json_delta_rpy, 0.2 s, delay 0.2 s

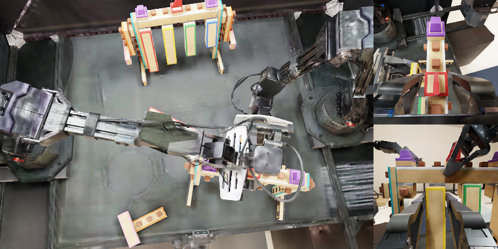R -136 -172 202, -93 25 26, 26 97 1, 31. L -181 -137 250, -19 -68 -71, -96 27 0, 41. Camera -273 25 910, 32 -2 -95, -11 -99 -1

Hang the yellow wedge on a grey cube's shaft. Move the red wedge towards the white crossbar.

{"right": {"grip": 0.00}, "left": {"position": {"x": -0.6, "y": 1.0, "z": -3.0}, "grip": 0.00}}
